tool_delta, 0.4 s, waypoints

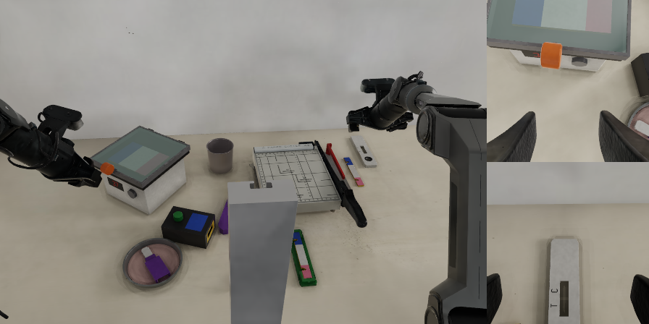R 341 555 859, -3 78 62, 100 0 5, 96. L -307 474 557, 24 85 46, 90 -2 -43, 45. Camera 603, 0 62 79, 100 0 0

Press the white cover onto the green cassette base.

R500500500500500500499 L389528397536508449501
